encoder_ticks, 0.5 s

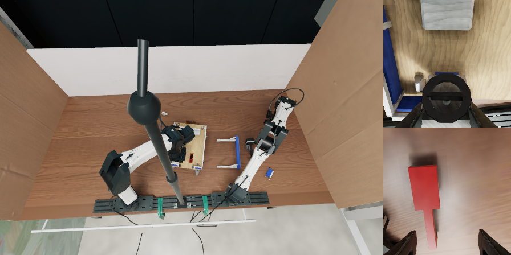R joints -37 141 130 -86 8 -25, 345 -535 74, -19 -3 -98, -19 -98 7, 54. L joints -51 96 79 -75 1 -41, 183 25 143, -3 2 -100, -18 -98 -2, 34. Camera -149 -35 1010, 51 -3 -86, -5 -100 0
1632,3652,3523,1072,2136,1769,54,1472,3136,2942,1196,2055,1586,34

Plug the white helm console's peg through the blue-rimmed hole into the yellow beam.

1642,3667,3533,1070,2086,1762,54,1475,3116,2886,1244,2058,1589,0
